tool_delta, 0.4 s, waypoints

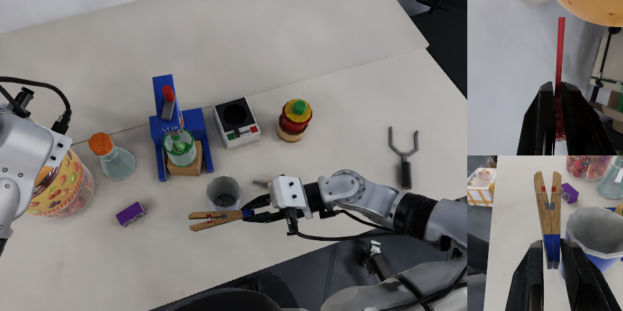R 26 555 127, -92 35 -15, -16 1 99, 12. L -348 376 227, -71 50 50, -45 24 -86, 5. Camera 680, 0 92 40, 100 0 0

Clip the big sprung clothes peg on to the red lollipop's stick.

R540557477506500497488 L564494474515575461495
